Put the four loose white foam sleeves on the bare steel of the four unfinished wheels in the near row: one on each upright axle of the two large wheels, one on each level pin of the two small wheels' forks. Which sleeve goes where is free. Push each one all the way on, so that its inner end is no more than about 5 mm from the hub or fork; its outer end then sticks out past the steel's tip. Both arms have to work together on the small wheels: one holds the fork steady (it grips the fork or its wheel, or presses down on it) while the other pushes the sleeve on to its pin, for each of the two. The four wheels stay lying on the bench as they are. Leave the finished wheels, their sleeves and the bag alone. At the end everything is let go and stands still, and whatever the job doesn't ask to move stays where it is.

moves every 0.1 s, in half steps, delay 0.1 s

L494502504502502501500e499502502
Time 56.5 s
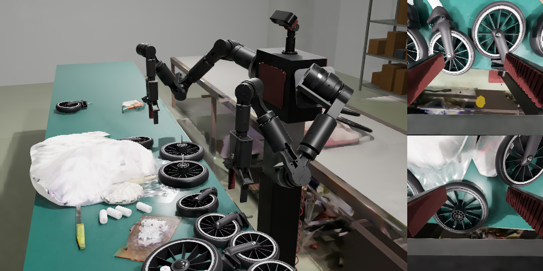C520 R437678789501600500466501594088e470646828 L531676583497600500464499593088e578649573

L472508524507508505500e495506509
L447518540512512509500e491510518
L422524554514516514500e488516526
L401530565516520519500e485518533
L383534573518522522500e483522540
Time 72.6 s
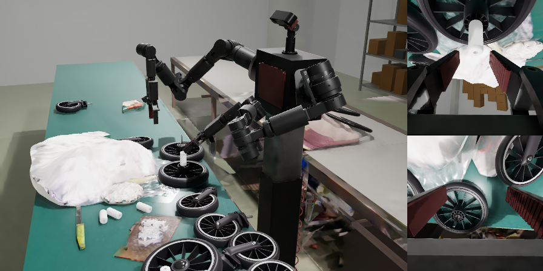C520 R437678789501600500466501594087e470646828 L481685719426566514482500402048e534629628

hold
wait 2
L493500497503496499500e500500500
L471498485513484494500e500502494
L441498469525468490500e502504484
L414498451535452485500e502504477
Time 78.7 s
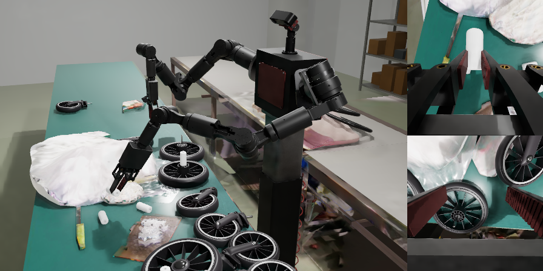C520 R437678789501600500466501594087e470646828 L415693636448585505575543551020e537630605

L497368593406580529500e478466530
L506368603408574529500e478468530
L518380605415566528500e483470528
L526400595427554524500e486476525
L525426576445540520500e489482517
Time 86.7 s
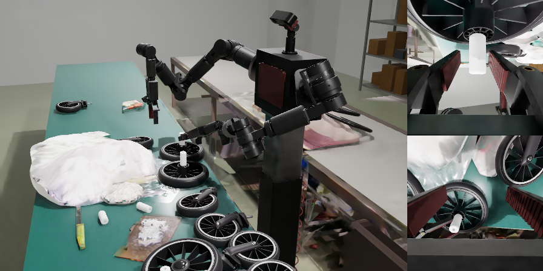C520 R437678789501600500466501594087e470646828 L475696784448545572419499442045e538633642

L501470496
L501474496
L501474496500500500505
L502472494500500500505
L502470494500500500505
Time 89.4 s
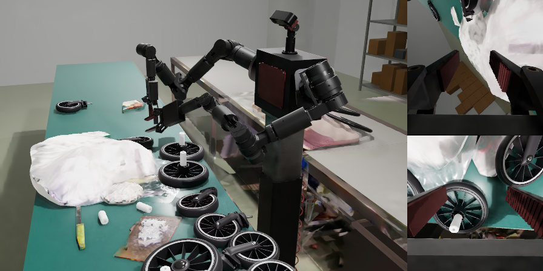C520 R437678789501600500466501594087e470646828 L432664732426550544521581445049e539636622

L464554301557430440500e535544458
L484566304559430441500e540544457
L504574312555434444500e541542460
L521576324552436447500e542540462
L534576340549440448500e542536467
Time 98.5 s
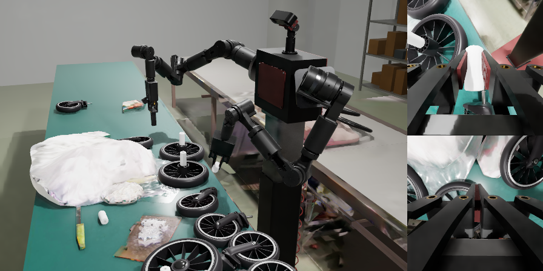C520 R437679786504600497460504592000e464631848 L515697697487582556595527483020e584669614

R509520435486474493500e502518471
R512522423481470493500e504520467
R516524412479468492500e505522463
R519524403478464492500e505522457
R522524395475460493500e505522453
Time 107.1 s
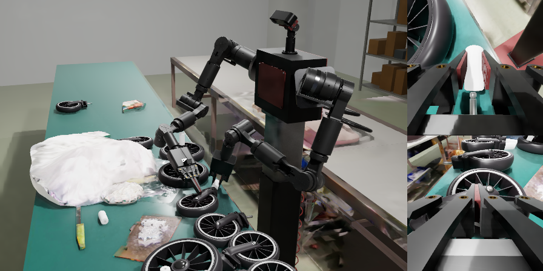C520 R499705650544547424414500450000e496658791 L515718696486582556595527483020e591668601

R501508503 L501498503
R499508502
R499508504
R499506504
R500508504 L499498502
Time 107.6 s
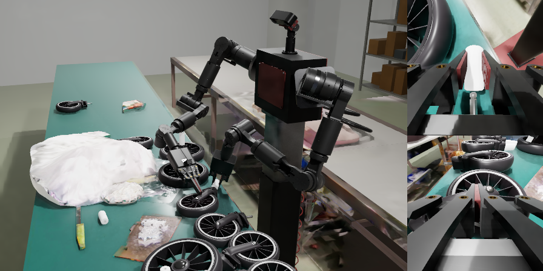C520 R499705650545546423414500450000e496658791 L515718696486582556595527483020e591668601

R501508503
R499508502
R499508502
R499508504
R499510504
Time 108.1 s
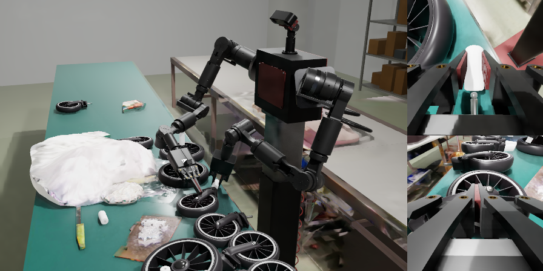C520 R499705650545546423413500450000e497658791 L515718696486582556595527483020e591668601

R499510504
R500512506
R500512506
R500514506
R500514506
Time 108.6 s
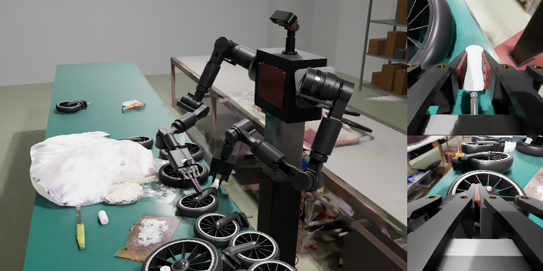C520 R499705650545545422413500450000e497659791 L515718696486582556595527483020e591668601

R500514506
R500514506
R500514506
R500514506
R500514506
R500512506
R500514506
R500514506
R500514506
R500514506
R500512504
R500514506
R500514506
R500514506
R500514506
R499508502 L498502499
R500504500 L496504500503500499500
R499508502 L497502497
R499510504 L500504489
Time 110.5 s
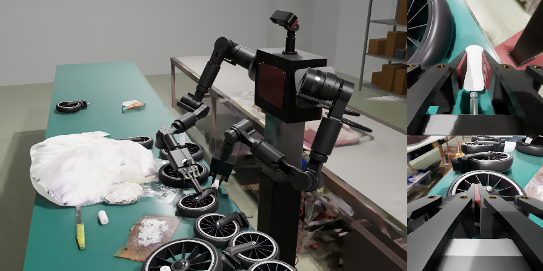C520 R499705650545545423413500450000e497659791 L515718696487582556595527483020e591667601

R499508504 L501502485
R499508504 L500500483
R499510504 L497498480
R499510504 L496500477
R500510504 L497502473
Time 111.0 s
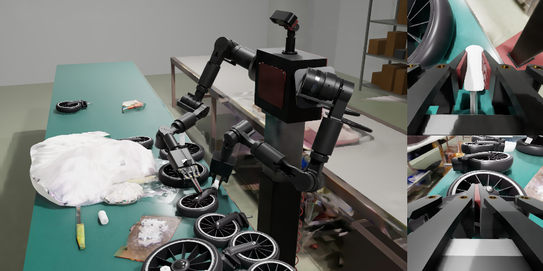C520 R499705650545545423413500450000e497659791 L515717693487581557595527483020e592667599

R500510504 L496500471
R499510504 L496500471
R499510504 L494500470
R499510504 L496500477
R499510504 L497500484
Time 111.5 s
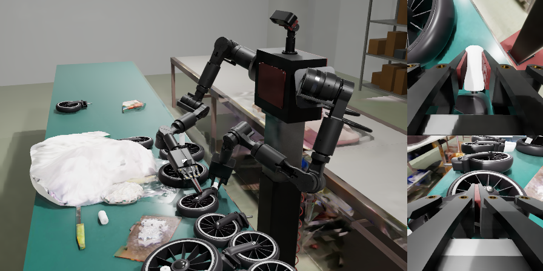C520 R499705650545545423413500450000e497659791 L514717687487581557595527483020e592666595

R499510504 L499502491
R499510504 L500502496
R499510504 L500502496500500500521
R500510504 L500502496500500500521
R499510504 L497502497500500500516
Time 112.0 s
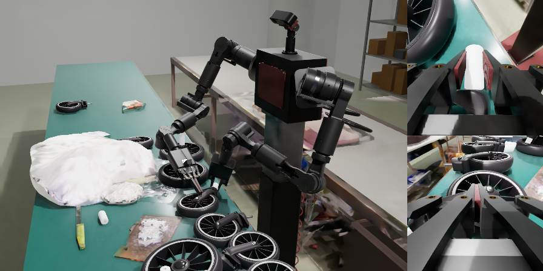C520 R499705650545545423413500450000e497659791 L514717685487581558595527483037e593666594

R499508504
R499510504
R499510504
R499510504
R499502502 L503488497499500502507
R498494499 L508476496500500500507
R499490497 L508472496500500500506
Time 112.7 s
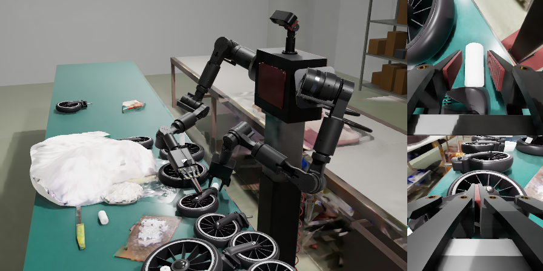C520 R499705650544545423413500450000e497659791 L514716685487581557595527483042e593666594

R500488496 L508474496
R493484497 L503474497500500500506
R485480501 L501474496500500500506
R480478503 L501472496500500500505
R480478503 L501472496
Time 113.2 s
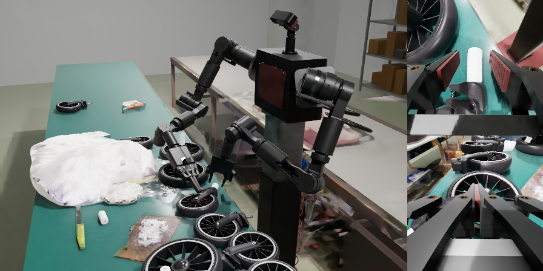C520 R497702650544547424413500450000e495657791 L515709683487581557595527483049e591665593

R480478503 L501472498e493502508
R482480504 L501476498e496504511
R490490503 L500488500
R497496501
hold
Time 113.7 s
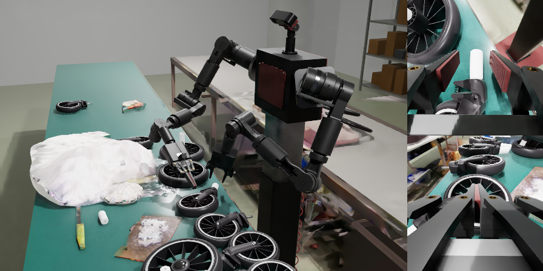C520 R493699651544547424413500450000e491655791 L516705682487581557595527483049e590665593

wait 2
R463464518e475488510
R390382566499502497500e426466537
R344316608e393444562
R374340602500500506500e409444555
R442424551500498506500e456468526
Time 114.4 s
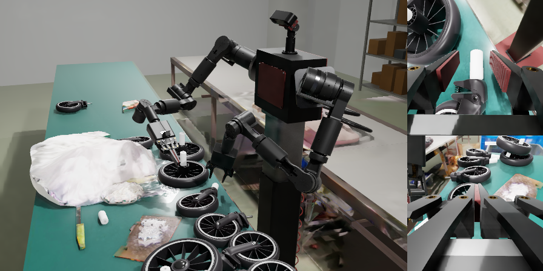C520 R470670667544546423413501451000e479650798 L516705682487581557595527483049e590665593

R487480512
hold
hold
hold
L486486493500498500500e489498500
L453450472499488497500e457492507
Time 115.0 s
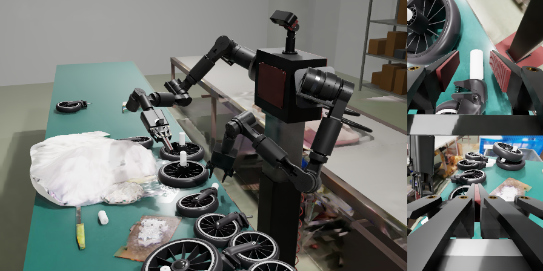C520 R469667669544546423413500450000e475646801 L515704682487581557595527483049e588664594

L416400449500476494500e417482516
L399354439502468494500e386468524
L405324439507466494500e374454529
L426316442509470493500e371442535
L450330451511474493500e383436537
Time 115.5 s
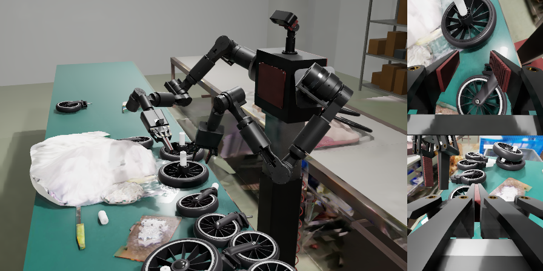C520 R469667669544546423413500450000e475646801 L496673668479582554598519509049e567658598

L470362465510482495500e411442533
L486412480508490496500e445460522
L496462494e478482509
L500492500
hold
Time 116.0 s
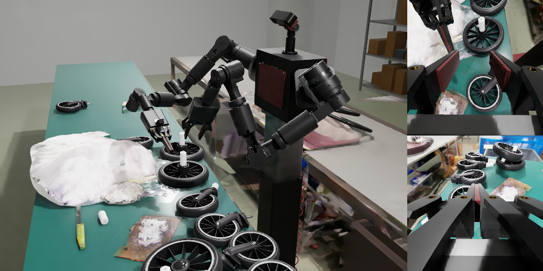C520 R469667669544546423413500450000e475646801 L490649661475579556596514523049e550648604

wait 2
L491500501502498501500e500500500
L465498502506494500500e499500502
L432498500511486500500e496498505
L400502494515476499500e495500509
L371508484520470499500e496500511
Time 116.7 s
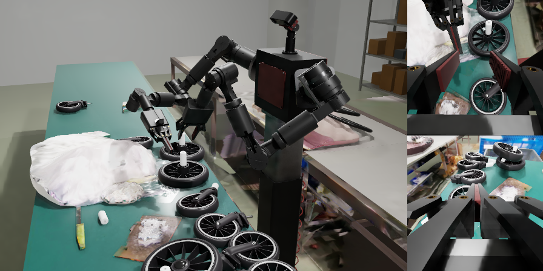C520 R469667669544546423413500450000e475646801 L478650661470575559594512533049e549648605

L351522470520466499500e493500512
L340542453515462499500e493498514
L338564437511460500500e494500517
L343586422507460498500e493500519
L357606414503462499500e493498519
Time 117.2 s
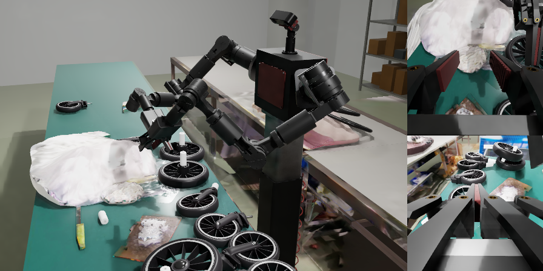C520 R469667669544546423413500450000e475646801 L442660649452568556580507560049e548648608

L379622414496466499500e493500519
L403630417492470499500e494500517
L426632425490476498500e494498517
L447628437488482498500e493498514
L463614452488488498500e493496514
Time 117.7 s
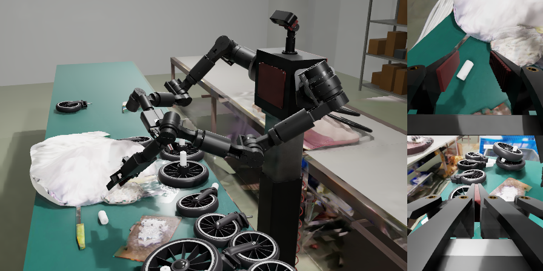C520 R469667669544546423413500450000e475646801 L415691628439570537561511579049e547648612

L478594466488492498500e494498511
L487570478490494498500e496498509
L493542489494498500500e498498506
L499516497e497498501
hold
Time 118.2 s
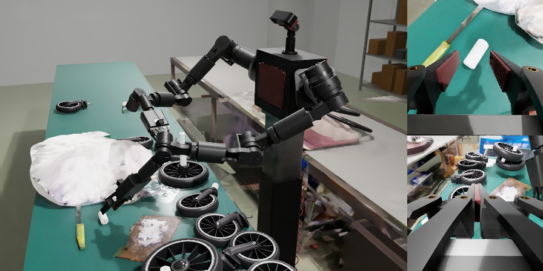C520 R469667669544546423413500450000e475646801 L411710621438574528556517581049e546648615

hold
hold
hold
L501498498500500500524
L501500496500500500524
L489502502500500500518
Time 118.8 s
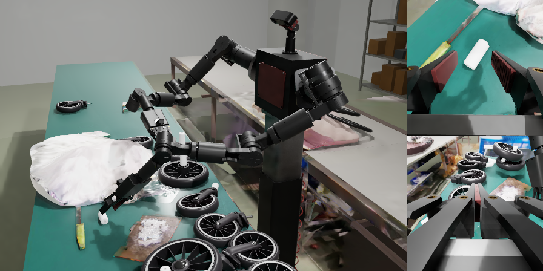C520 R469667669544546423413500450000e475646801 L410710621438574527556517581062e545647615

L478506507
L473504509
L475504510
L480510507
L487520506
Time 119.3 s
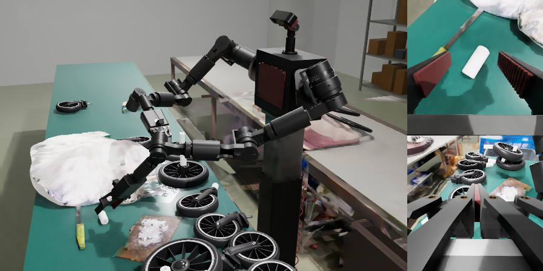C520 R469667669544546423413500450000e475646801 L406712624438574528557517581072e541643615

L489522507
L492524504
L497526503
L500524500
L500512500501500498460
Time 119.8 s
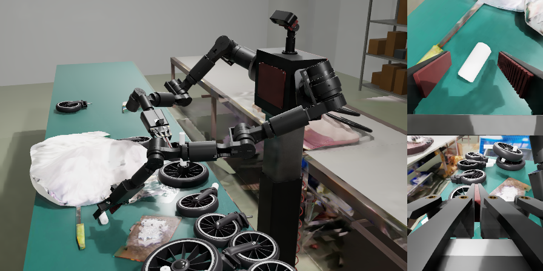C520 R469667669544546423413500450000e475646801 L404718625438574528557517580072e539640615

L498502499500500500460
L498498499500500500460
L500500500500500500471
L500500500500500500488
L502500501500500500490
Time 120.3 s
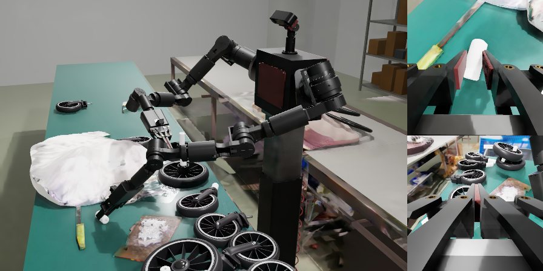C520 R469667669544546423413500450000e475646801 L403718625438574528557518580024e538639615

L500500500500500500491
L500500500500500500491
L500500500500500500518
L500500500500500500518
L500500500500500500515
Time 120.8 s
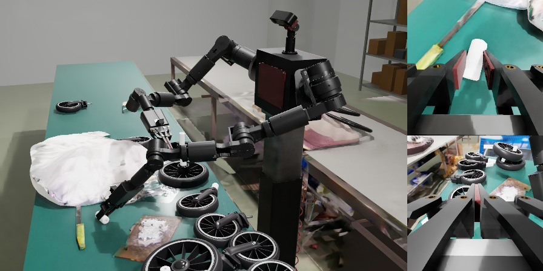C520 R469667669544546423413500450000e475646801 L403719624438574528557518580031e539639615

hold
hold
hold
hold
L492500505
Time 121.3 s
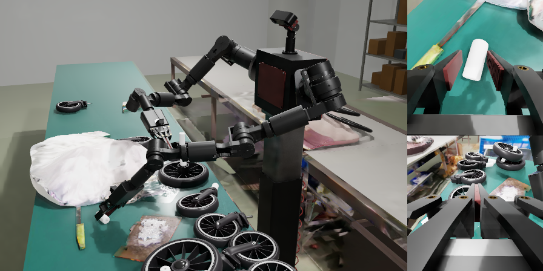C520 R469667669544546423413500450000e475646801 L403719624438574528557518580040e538638615

L485500511
L480498514
L479498516
L488498510
L496498505500500500474
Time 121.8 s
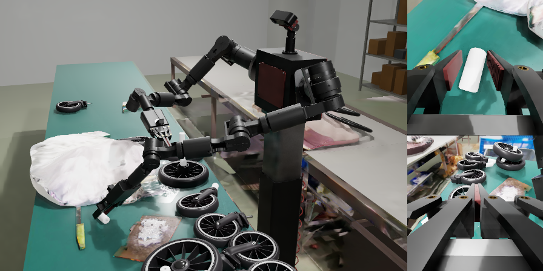C520 R469667669544546423413500450000e475646801 L400719629439574528557516580040e534633615

L498498499500500500474
L498500499500500500482
L500500500500500500494
L500498500500500500494
L498498499500500500494
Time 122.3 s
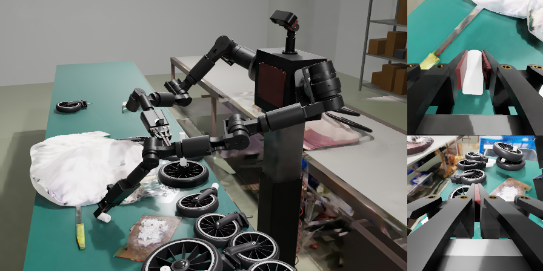C520 R469667669544546423413500450000e475646801 L399718628438574528557517581021e534632615

L503490499500500500504
L506478500500500500490
L504472500
L508474501500500500504
L506472500
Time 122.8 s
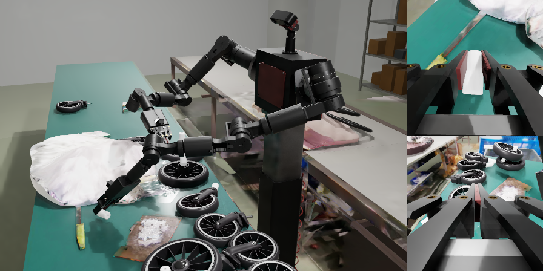C520 R469667669544546423413500450000e475646801 L400713627438573528556517581021e536636615

L506474500
L506472500
L506476500
L504488500
hold
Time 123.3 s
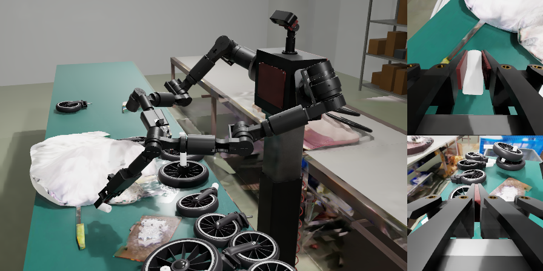C520 R469667669544546423413500450000e475646801 L401707627438573528556517581021e538638616

hold
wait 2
L503500499e501500498
L512502496500506500500e505506491
L526504493500512500500e513512483
L540504491502516501500e522522474
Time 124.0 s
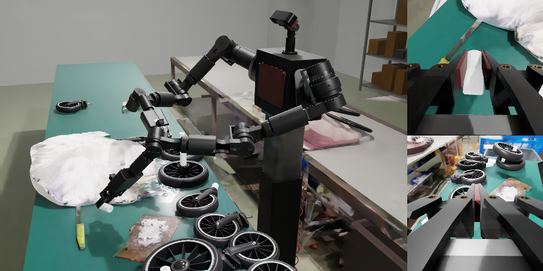C520 R469667669544546423413500450000e475646801 L403707627439574530559517579021e539640615

L555502491503522503500e532530467
L568496496505528504500e538536461
L581488500504532508500e546538457
L593476509504540512500e554540454
L610470520503546516500e559540450
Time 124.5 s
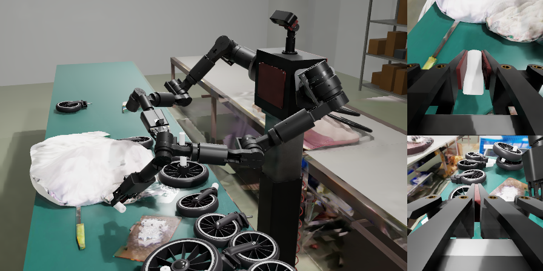C520 R469667669544546423413500450000e475646801 L420705628445570547577520561021e548647606

L622458527502552522500e566538448
L640452536501558526500e571536448
L655446543502560529500e573530448
L670442549501564532500e577526450
L684442552502568535500e576520452
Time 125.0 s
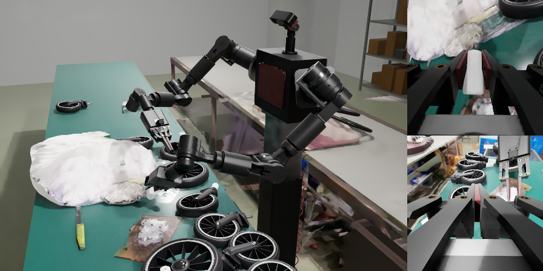C520 R469667669544546423413500450000e475646801 L454692638462558572590540516021e565656594

L689442549504566536500e574514455
L691446544504564534500e573510459
L689452537505562532500e567506463
L677458528507556528500e559502467
L659464521506550524500e553500473
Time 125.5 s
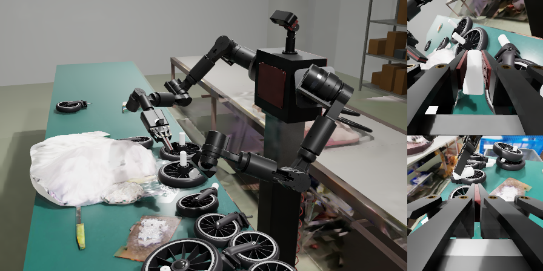C520 R469667669544546423413500450000e475646801 L501677650493547588567567470021e582659584

L632472513505540521500e543500478
L597480509505530515500e533500485
L558488505504518508500e519498490
L523496500501506503500e508500496
L506500500
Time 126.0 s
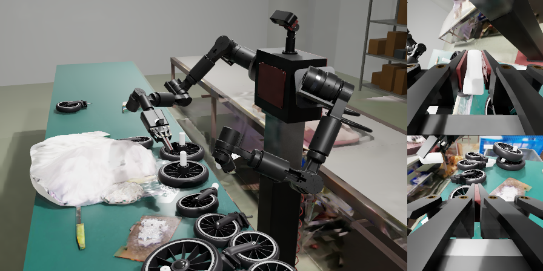C520 R469667669544546423413500450000e475646801 L526672653511543589547577457021e591659579

hold
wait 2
L541560477486510497500e515500495
L637678415455536489500e547496483
L723738351436558478500e569492477
L652642397460536481500e546494485
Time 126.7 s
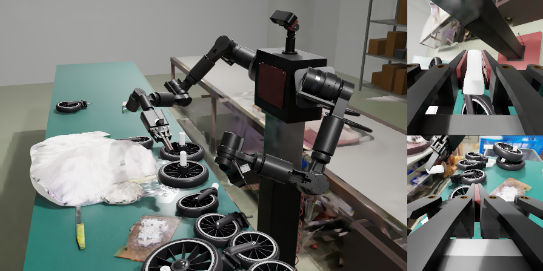C520 R469667669544546423413500450000e475646801 L545694642528559575539565435021e595659578

L603570430478522485500e531496490
L555534461489514494500e515498495
L523514483495506496500
hold
hold
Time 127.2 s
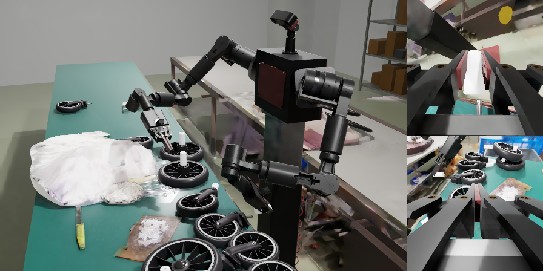C520 R469667669544546423413500450000e475646800 L565710628545567559532550419020e603658576

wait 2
R510514485504502500500e504500491
R544550444512506496500e516504468
R592590398521510495500e537506437
R640614367524512498500e553504415
R675614358521510506500e564498404
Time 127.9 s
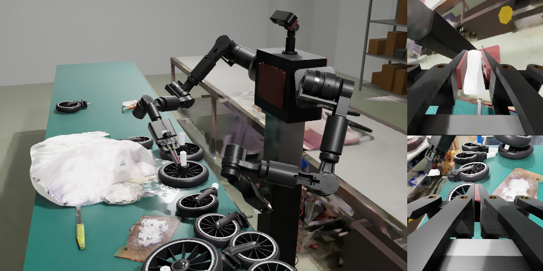C520 R481681655541554426410509457000e480647793 L565710628545567559532550419021e602658576

R690598368516506515500e568490404
R683568389507502520500e566486414
R653538416499498519500e555486433
R600516450496496511500e534490460
R544504480498498506500e515494482
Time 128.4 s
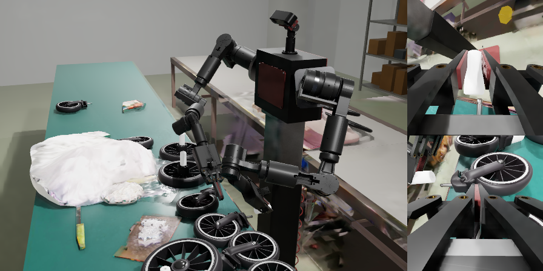C520 R522700628531564430407503462000e494645773 L565710628545567559532550419021e602658576

R510502495
hold
hold
hold
L501506503
L503512503
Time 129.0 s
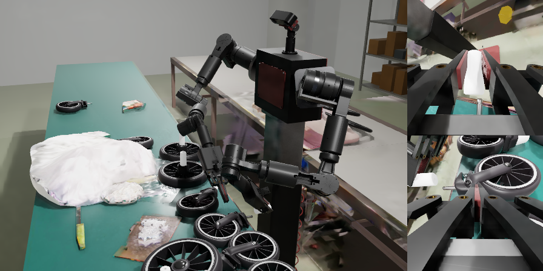C520 R524701626529565430407501462000e496644771 L565710628545567559532550419021e602658576

L503514503
L501512503
L501512503
L501510503
L503510503501502498500
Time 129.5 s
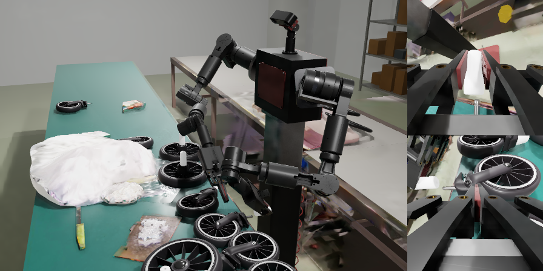C520 R524701626529565430407501462000e496644771 L565713628545567559532550419021e603658576

L503508503
L501508503
L499506502
L499506502
L502506501
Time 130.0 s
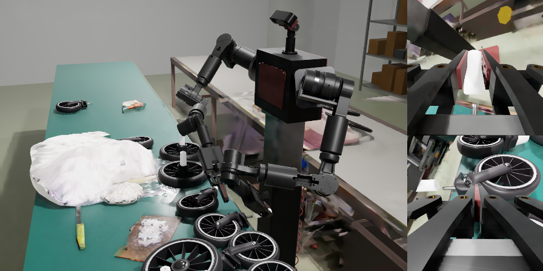C520 R524701626529565430407501462000e496644771 L565715629546567559531550419021e603658577

L502504501
L500502500
L497504501
L496504500
L496504500
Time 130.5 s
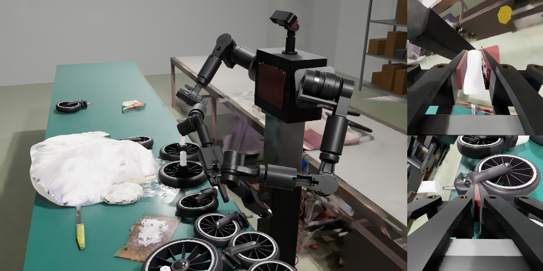C520 R524701626529565430407501462000e496644771 L565716629546567559531550419021e602659577

L496504500
L496504500
L496502499500502500500
L496502499
L496504500
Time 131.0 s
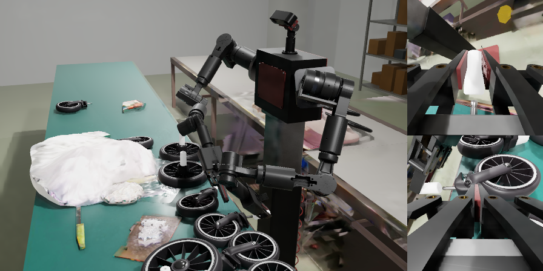C520 R524701626529565430407501462000e496644771 L564716629546567558531550419021e601659577

hold
hold
Le501494492
Le501494492
hold
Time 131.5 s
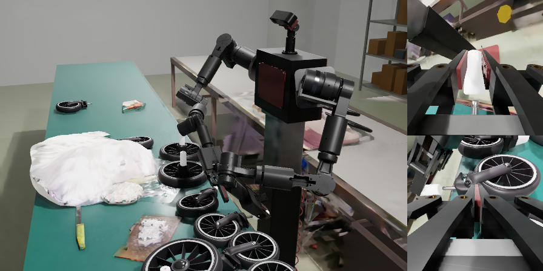C520 R524701626529565430407501462000e496645771 L564717630547567558530550419021e600659577

hold
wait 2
R504500491496502499500e507504498
R508502467491510496500e523510496
R517504442483518494500e544518491
R521506433479522492500e560524488
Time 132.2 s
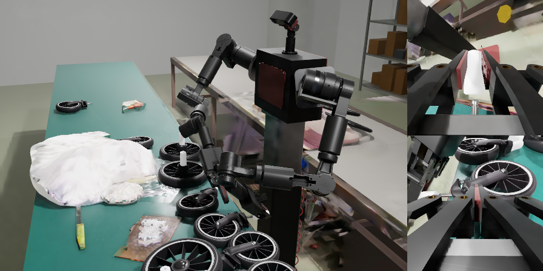C520 R524700621526560425406500467000e499646771 L564717630546567558530550419021e600658577

R521506438479522492500e564522490
R521504450481520493500e555518491
R515502471489514496500e536510494
R508502490496504499500e516504497
R503502497
